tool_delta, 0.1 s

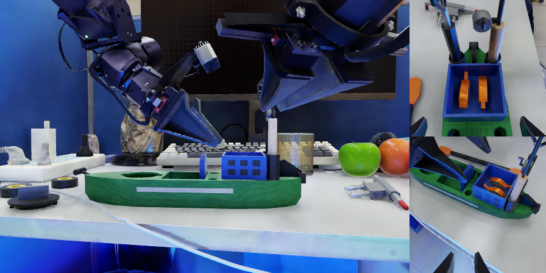R 67 -20 289, -30 58 75, 93 0 38, 17. L 11 20 440, 80 59 -11, -12 -2 -99, 74. Camera 111, 0 4 100, 100 0 0

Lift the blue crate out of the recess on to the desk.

R500500500500500500499 L505500496501501501501
